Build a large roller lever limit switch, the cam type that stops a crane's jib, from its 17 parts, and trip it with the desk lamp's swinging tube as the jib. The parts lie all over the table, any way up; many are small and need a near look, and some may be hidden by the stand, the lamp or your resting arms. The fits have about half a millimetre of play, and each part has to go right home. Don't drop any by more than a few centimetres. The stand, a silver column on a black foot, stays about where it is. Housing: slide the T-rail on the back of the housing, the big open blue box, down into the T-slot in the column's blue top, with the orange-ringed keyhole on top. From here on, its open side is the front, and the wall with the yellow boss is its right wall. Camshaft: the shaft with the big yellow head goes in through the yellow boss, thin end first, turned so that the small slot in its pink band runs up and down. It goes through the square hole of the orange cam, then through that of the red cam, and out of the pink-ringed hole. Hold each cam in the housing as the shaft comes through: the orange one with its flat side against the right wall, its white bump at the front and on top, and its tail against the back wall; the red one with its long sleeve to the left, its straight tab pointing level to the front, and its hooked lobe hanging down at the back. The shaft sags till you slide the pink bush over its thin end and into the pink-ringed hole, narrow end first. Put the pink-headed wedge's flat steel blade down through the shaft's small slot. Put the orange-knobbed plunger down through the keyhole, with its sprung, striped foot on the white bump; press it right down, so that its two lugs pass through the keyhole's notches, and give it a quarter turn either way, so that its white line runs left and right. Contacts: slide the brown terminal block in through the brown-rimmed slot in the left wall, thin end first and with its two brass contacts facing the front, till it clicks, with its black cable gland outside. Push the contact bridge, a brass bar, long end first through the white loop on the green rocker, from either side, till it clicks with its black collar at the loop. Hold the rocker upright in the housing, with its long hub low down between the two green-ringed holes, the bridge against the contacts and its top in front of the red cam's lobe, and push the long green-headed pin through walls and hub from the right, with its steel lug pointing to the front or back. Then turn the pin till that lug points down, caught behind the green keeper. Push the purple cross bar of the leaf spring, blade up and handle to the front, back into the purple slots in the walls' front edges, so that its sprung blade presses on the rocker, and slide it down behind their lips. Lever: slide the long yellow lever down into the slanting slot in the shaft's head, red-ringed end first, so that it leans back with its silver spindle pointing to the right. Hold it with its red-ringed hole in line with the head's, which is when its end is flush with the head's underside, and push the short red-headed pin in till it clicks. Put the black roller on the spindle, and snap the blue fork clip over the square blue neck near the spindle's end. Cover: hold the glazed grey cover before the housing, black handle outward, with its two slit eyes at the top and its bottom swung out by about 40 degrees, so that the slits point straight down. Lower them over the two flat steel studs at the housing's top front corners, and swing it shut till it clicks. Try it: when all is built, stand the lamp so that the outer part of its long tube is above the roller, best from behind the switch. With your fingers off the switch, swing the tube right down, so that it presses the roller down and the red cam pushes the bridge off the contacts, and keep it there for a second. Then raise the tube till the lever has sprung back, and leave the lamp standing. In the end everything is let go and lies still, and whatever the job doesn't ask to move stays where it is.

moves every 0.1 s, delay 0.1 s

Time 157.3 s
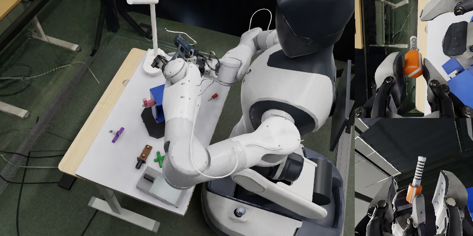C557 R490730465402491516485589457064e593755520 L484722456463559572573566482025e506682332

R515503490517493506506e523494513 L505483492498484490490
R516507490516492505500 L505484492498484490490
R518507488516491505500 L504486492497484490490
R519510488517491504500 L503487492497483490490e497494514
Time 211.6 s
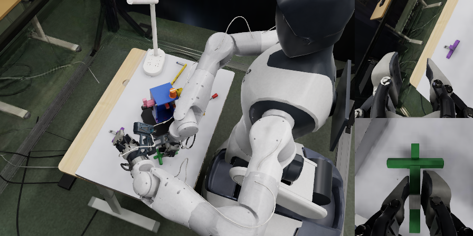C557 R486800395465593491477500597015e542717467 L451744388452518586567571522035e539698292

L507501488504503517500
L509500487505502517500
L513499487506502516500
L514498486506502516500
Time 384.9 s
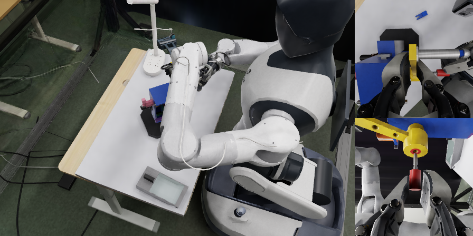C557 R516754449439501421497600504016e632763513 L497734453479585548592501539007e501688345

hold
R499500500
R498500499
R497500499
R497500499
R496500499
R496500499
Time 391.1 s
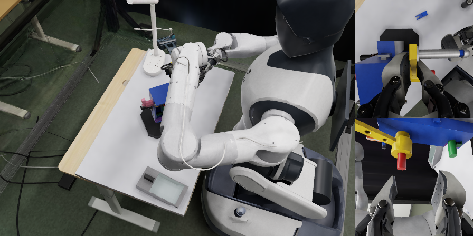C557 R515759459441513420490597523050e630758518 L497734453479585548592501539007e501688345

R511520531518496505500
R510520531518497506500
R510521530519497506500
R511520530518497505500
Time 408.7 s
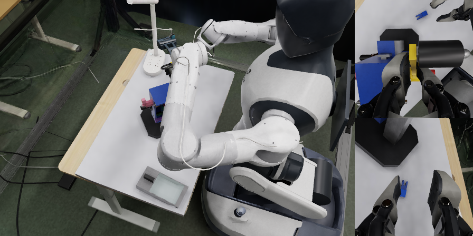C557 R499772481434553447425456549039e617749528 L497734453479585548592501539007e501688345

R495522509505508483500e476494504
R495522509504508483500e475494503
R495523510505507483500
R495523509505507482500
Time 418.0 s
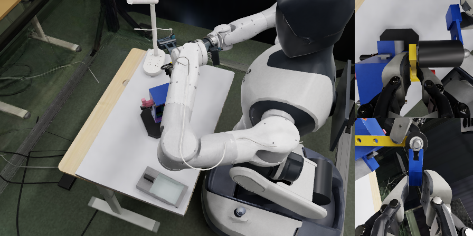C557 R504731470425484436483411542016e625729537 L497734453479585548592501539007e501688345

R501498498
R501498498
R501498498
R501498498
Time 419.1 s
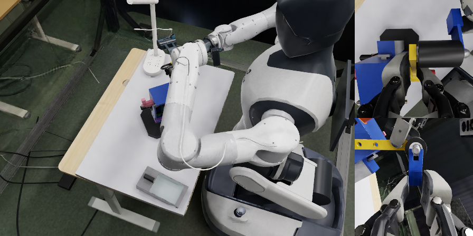C557 R504730469424484437483411542016e625729538 L497734453479585548592501539007e501688345

R502497496
R502497495
R501499497
R501499497
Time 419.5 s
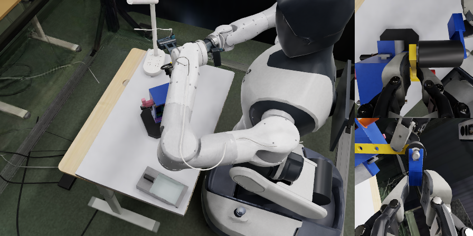C557 R505729467425484436483411542016e625728538 L497734453479585548592501539007e501688345

R501499498
R501499498
R501499498
R501499498
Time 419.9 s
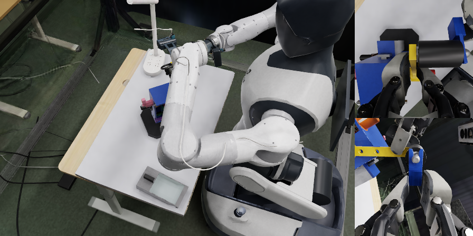C557 R505729466424484437483411542016e625728538 L497734453479585548592501539007e501688345

R501499498
R501499498
R501499498
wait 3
R501500499500500500514
R501500499500500500510
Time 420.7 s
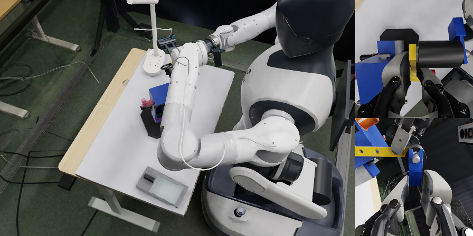C557 R505729466424484437483411542017e625728538 L497734453479585548592501539007e501688345

R501500499500500500508
R498502503
R498502504
R498502504
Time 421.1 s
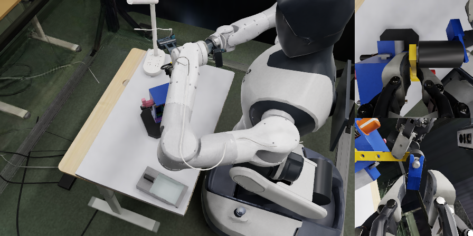C557 R506728465425483436483411542026e625728538 L497734453479585548592501539007e501688345

R498502504
R498502504
R497502504
R497502504
R498502504
R498502503
R498502503
R498502503
R498502503
R498502503
R499501502
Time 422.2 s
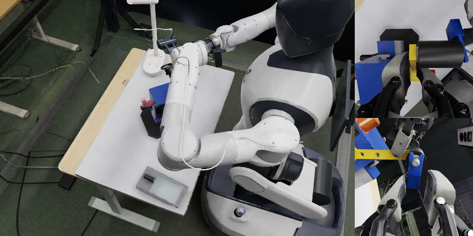C557 R505728466424484437484411542026e625728538 L497734453479585548592501539007e501688345

hold
hold
L500500500500500500514
L500500500500500500512
L500500500500500500510
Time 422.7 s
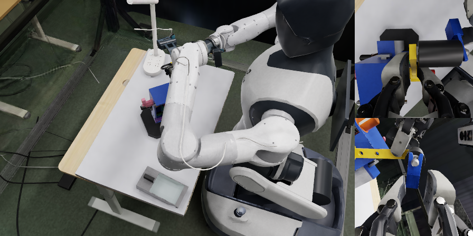C557 R505728466424484437484411542026e625728538 L497734453479585548592501539012e501688345

hold
hold
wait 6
L502494497
L503488493
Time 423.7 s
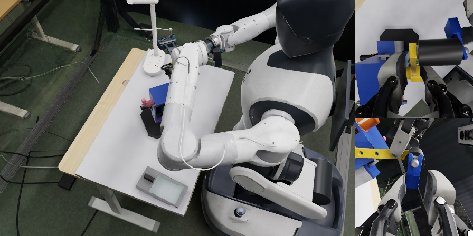C557 R505728466424484437484411542026e625728538 L498734453479585548592501539017e501688345

L502484491
L501484491
L500493479497503501540
L498502468493506502540
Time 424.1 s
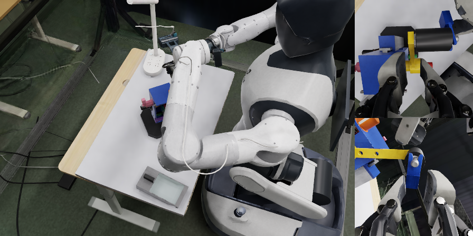C557 R505728466424484437484411542026e625728538 L499729450480585548593501538023e502686342

L496507463491507502539
L495511464491506502520
L494515465491506501509e510493477
L495517465491506501500e510493478
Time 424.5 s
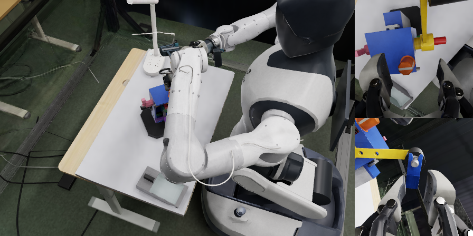C557 R505728466424484437484411542026e625728538 L498733434483591538596508526067e505685333

L495510477495503501500
L497510477495503501500
L497512470493505501500
L497515464491505501500e512495480
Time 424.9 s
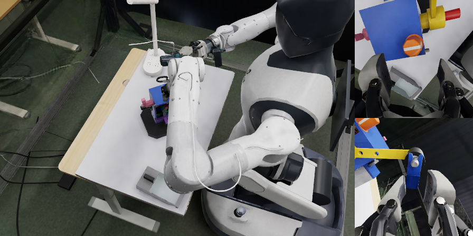C557 R505728466424484437484411542026e625728538 L497738424484594531598511518067e508683326

L498510477495503501500e509491487
L500509476495503501500
L501510469493505501500
L500513463491505501500
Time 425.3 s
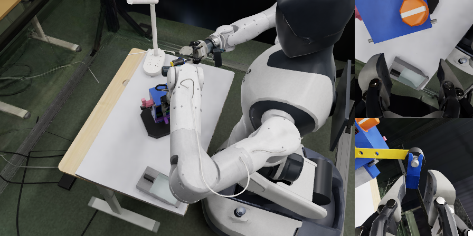C557 R505728466424484437484411542026e625728538 L497742413484596524599514510067e511682320

L500508477495503500500
L501509478495503500500
L501512470494504500500e513496484
L502516464492505500500e516496481
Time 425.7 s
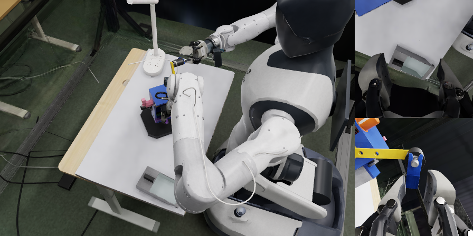C557 R505728466424484437484411542026e625728538 L497746402485598516599515502067e515683314

L501509477495502500500
L498513480495503500500
L493519475494505501500
L493526469492505500500
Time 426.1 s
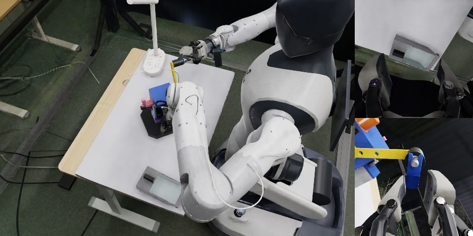C557 R505728466424484437484411542026e625728538 L497750394485598511599516496067e518683310

L497517481495502500500e506498495
L496517483495502500500e504497497
L491521478493505501500
L490527473492506500500
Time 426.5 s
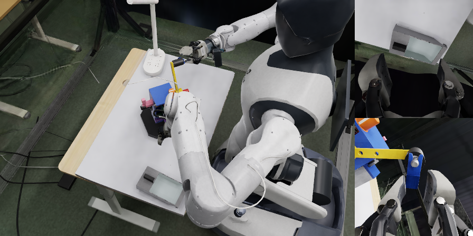C557 R505728466424484437484411542026e625728538 L494758386484599503598517488067e520684308

L495518483495503499500
L494518484495502499500
L488523481493505501500
L488529477491506500500e496500504
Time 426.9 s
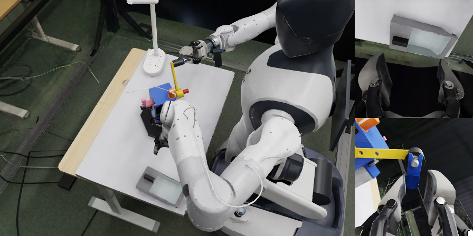C557 R505728466424484437484411542026e625728538 L489767377482598495596516478067e520686307

L494519485494503499500e497495504
L490518486494504500500
L485522486492506502500
L487525484491506501500
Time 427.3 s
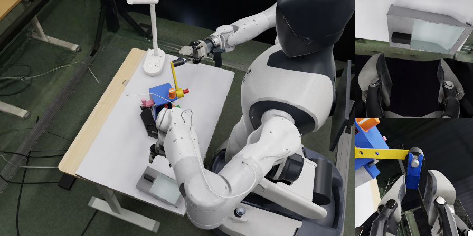C557 R505728466424484437484411542026e625728538 L485775371480597486594515469067e518686310

L492519489494504500500
L490514494495503500500
L489512498495504500500
L489511500495503500500e488494518
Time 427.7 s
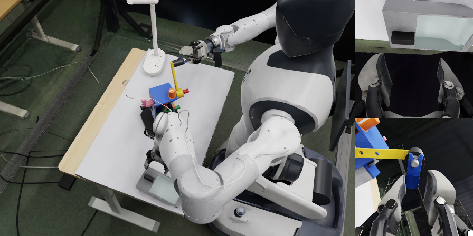C557 R505728466424484437484411542026e625728538 L481781369479596481592513463067e515687313

L491510499496502500500e490493517
L492507498496502501500
L493505498497502501500
L495505500498502500500
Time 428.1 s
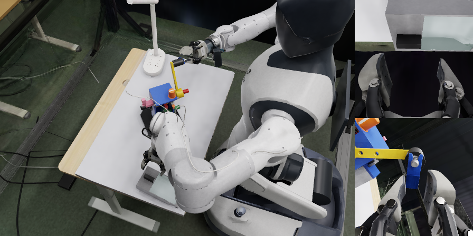C557 R505728466424484437484411542026e625728538 L478784369477595476590511459067e511685319

L495505499498501500500
L495506499497501500500
L495505499
L497503499
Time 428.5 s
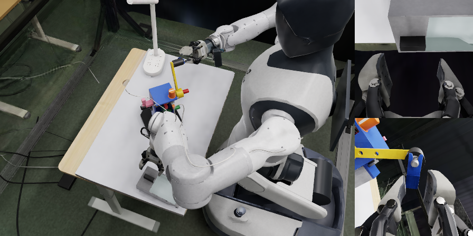C557 R505728466424484437484411542026e625728538 L476786369477594474590510457067e510685321

L499502498e499495504
L500501499e499495503
L499500499
L499500499
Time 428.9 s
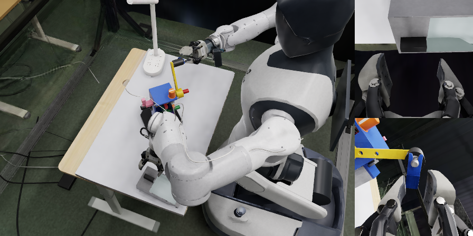C557 R505728466424484437484411542026e625728538 L476787369477594474589510456067e509685323

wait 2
L497509496499500500492
L495518493499500500492
L496521492500500500494
L497520493
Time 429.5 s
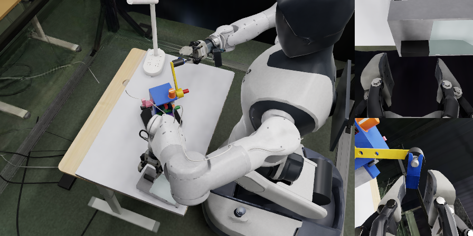C557 R505728466424484437484411542026e625728538 L474792368476594474589510456061e508686324

L498516495
L498512495
L498508497
L499506497
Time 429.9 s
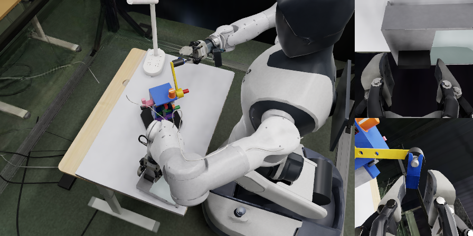C557 R505728466424484437484411542026e625728538 L473796366476594474589510456061e508689324

L500503499
hold
L500501500499500500460
L500501499499500500460
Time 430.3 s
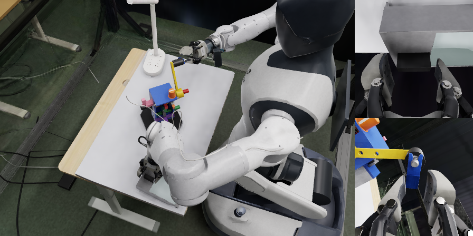C557 R505728466424484437484411542026e625728538 L473797366476594474589510456055e508689324

L500501499500500500460
L500501499500500500460
L500501499500500500460
L500501499500500500460
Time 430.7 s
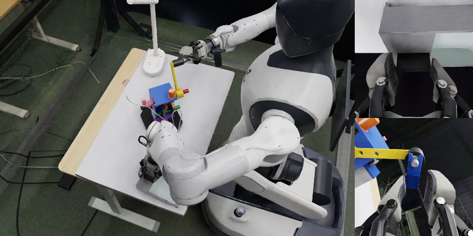C557 R505728466424484437484411542026e625728538 L473797366476593473589510456047e507689324

L500497499
L500493499
L500482499
L499474499
L498482501
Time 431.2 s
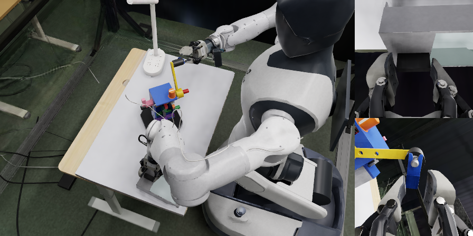C557 R505728466424484437484411542026e625728538 L473791365477594473589509456048e509687323

L498493501
Le501504497
hold
hold
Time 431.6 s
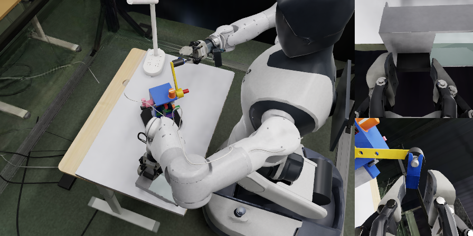C557 R505728466424484437484411542026e626728538 L473790366477594473589510456048e510686321

hold
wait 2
R508502506 L505486504502495496490
R516504513 L511472507505489493490
R515504512 L505471508505491495490
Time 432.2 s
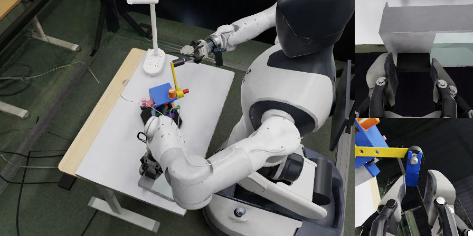C557 R508729468424483437484411543026e627725538 L476785367485595475593505463048e511685320

R506496496504499493540 L506473507505490495490
R500488481508498486540 L510472507506487492490
R500479475510497485532 L508470508508485492490
R500480475510497486513 L507472506508484492490
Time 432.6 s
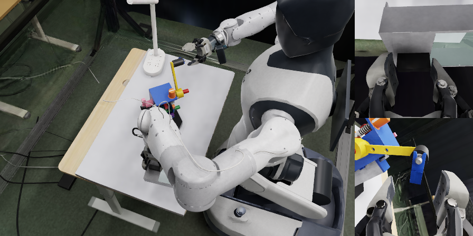C557 R509729466424500436469412536061e629721538 L480776369498598480597498477048e513681318

R499483475510497486500 L507476505507484493490e509486495
R499485475510497486500 L506478505507484493490e509485496
R498486475510497487500 L506481503507484493490
R498488474509497486500 L505483501507483493490
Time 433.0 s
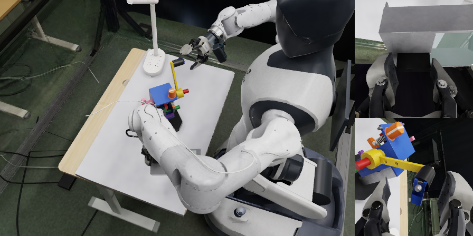C557 R509725457429528435447418523069e618726539 L485767372513599492599487498048e516677315

R497491475509497486500 L506485501507483493490
R497494476510497486500 L506485502507483493490
R497497476510497485500 L506487502507483494490e511494491
R497499476510497485500 L506488502507483494490e512494490
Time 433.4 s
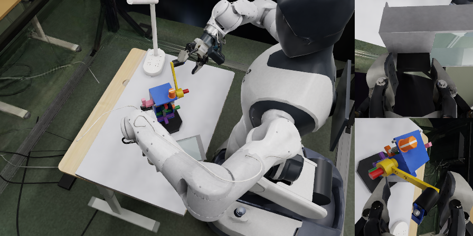C557 R508724446443555439426433509069e592726535 L488760373525597508594474522048e521677310

R497502476511498484500 L506490501507482494490
R496504477511498484500 L505491502507482493490
R496508477510498484500 L506492503507483493490
R496512478510498484500 L505493503507483494490
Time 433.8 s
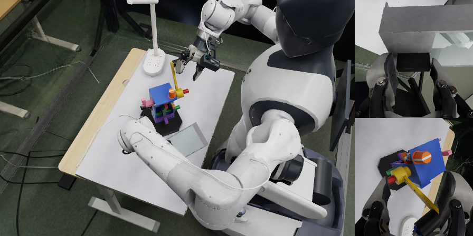C557 R508727437460575447412452499069e574715529 L491756374530592524583463541048e526678305

R497508486506499491500e483467489 L506494503507483494490
R497502495502500498500e500473500 L506495504507483493490
R498500503 L506496505507483493490e514509487
L506497505506482494490
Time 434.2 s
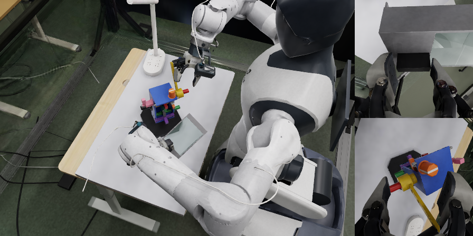C557 R507729433467580450409460495069e568706525 L493754376530586540567451556048e531683299

L506498506506482494490
Re504488502 L506498507507483493490
Re505486503 L506500507507483493490
R499501502 L506501508506483493490
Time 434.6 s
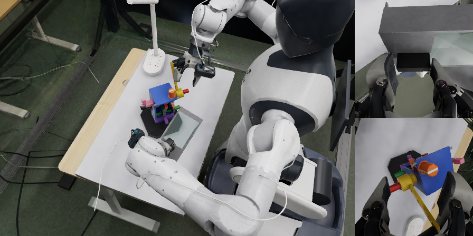C557 R507729433467580450409460495069e569704526 L495754378527581552549442565048e537688295

L507502510506483492490
L507502511506483492490
L507504511506483492490
Re502492501 L508504512506483492490
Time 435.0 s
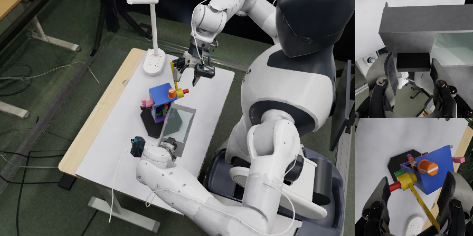C557 R507729433467580450409460495069e570702526 L497754382520574564526433569048e543696291

Re503491501 L508506513505483492490
L509507515505484491490
L510510518505484490490
L510513520505484490490
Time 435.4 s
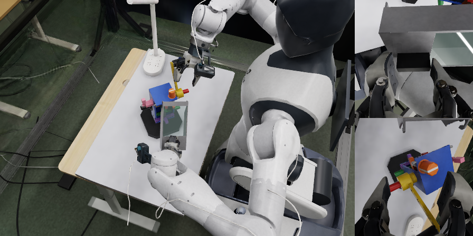C557 R507729433467580450409460495069e570700527 L499757388510566574497425567048e549703288

L509513520504487491490e500495500
L508512516503490493490e495491501
L507511512501493495490
L506508510501495495490
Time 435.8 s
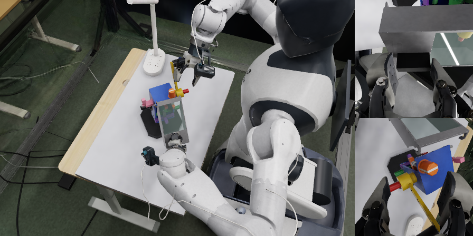C557 R507729433467580450409460495069e570700527 L501761394504562579481423561048e550702288

L505505508501497497490
L501504506
L500503506
Re502495500 L498503505
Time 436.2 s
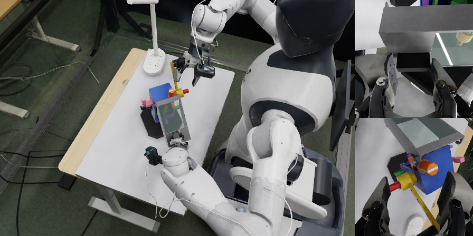C557 R507729433467580450409460495069e570700527 L503763398503561580476423559048e547700289

Re502494500 L498503505
L497503506
L497503506
L498503503
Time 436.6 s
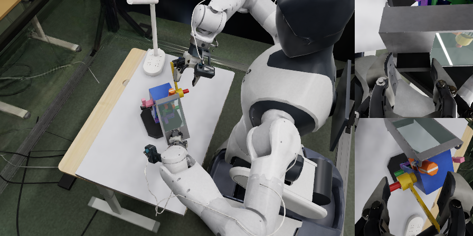C557 R507729433467580450409460495069e571699527 L501764400503560580476423559048e544697290

L500502500
hold
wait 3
L500503500
L499506500
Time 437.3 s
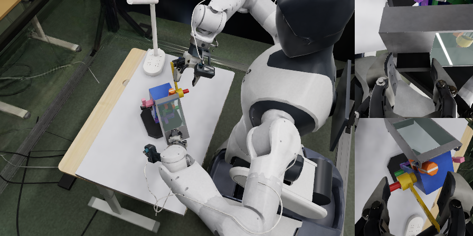C557 R507729433467580450409460495069e571699527 L501765400503561579476423559048e542696291

L499505500
L499503499
L500502500
L500503500
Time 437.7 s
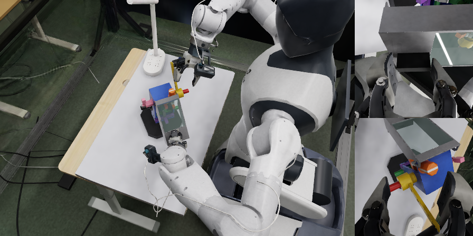C557 R507729433467580450409460495069e571699527 L501766400503561579476423559048e541695291

L500504500
L499504500
L499503500
L499503500
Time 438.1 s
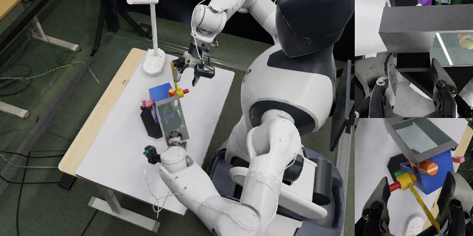C557 R507729433467580450409460495069e571699527 L501767400503561579476423560048e541695292

L499503500
L500504499
L500504499
L499504499
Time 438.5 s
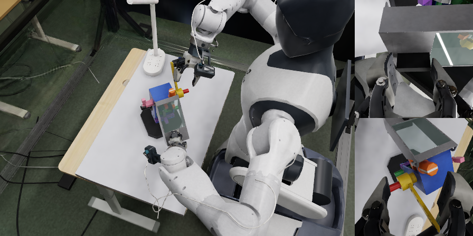C557 R507729433467580450409460495069e571699527 L501768400503560580476423559048e540694292

L499502499
hold
hold
hold
L499501500500500500505
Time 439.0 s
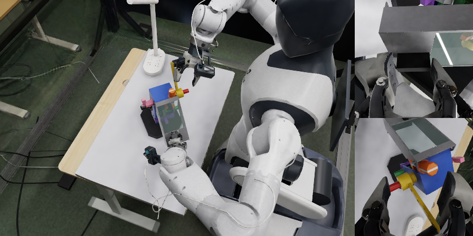C557 R507729433467580450409460495069e571699527 L501768400503561579476423560048e540694292

L500502500
L500503500
L500503500
L498506503504501501500
